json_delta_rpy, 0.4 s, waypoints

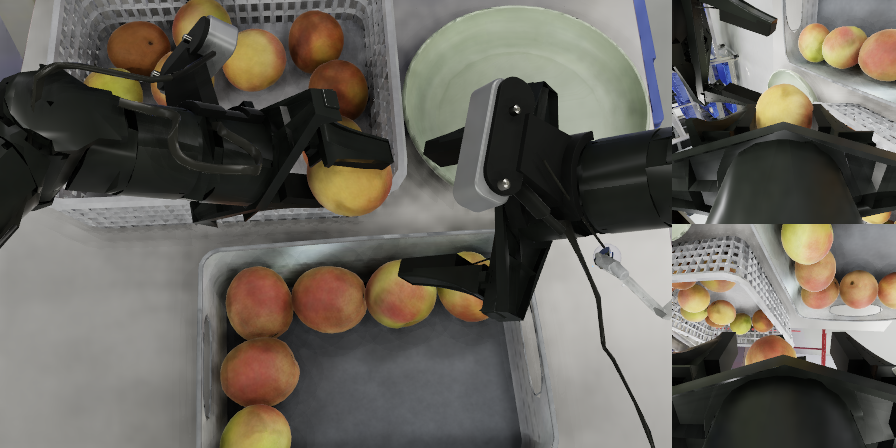R 316 -53 157, 23 73 -64, -97 21 -11, 79. L 343 8 161, 23 -79 -56, -2 58 -82, 50. Camera 3 1 726, 47 2 -88, 1 -100 -2

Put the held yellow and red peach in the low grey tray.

{"right": {"position": {"x": 12.0, "y": 8.8, "z": 23.2}, "rotation": {"roll": 9.1, "pitch": 1.0, "yaw": 3.9}, "grip": 0.94}, "left": {"position": {"x": -4.4, "y": -5.2, "z": -5.5}, "rotation": {"roll": -4.2, "pitch": -1.4, "yaw": -5.2}, "grip": 0.54}}
